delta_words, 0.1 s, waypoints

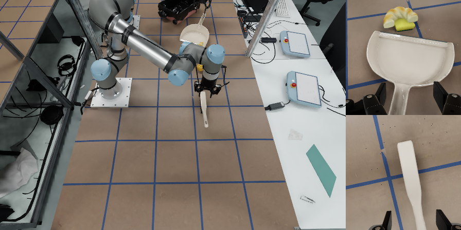R 180 829 577, 1 100 0, 98 -1 -19, 61. L 217 852 1398, -13 82 -56, -98 -2 20, 65. Camera 1007, 0 88 48, 100 1 0

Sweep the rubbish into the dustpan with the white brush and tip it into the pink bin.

R right 13 down 21 near 33 ccw 10 open 1 L right 17 down 24 away 4 tipnear 5 cw 11 tipleft 1 close 1
